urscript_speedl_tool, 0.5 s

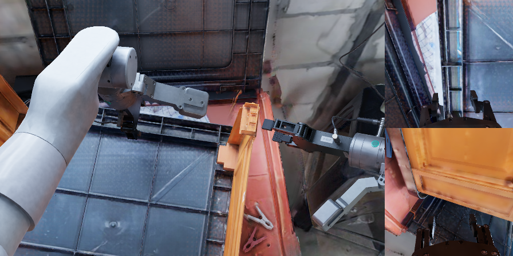R 152 749 372, -83 37 42, -43 -90 -6, 57. L -107 798 429, 9 98 20, -12 21 -97, 54. Camera 914, 0 89 45, 100 0 0

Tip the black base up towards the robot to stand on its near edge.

speedl(in_tool([-0.025, -0.105, 0.113, -0.76, -0.21, 0.03]), a=5) # right
rq_move(48) # right
speedl(in_tool([-0.005, -0.009, 0.011, 0.01, -0.04, 0.02]), a=5) # left
rq_move(59) # left
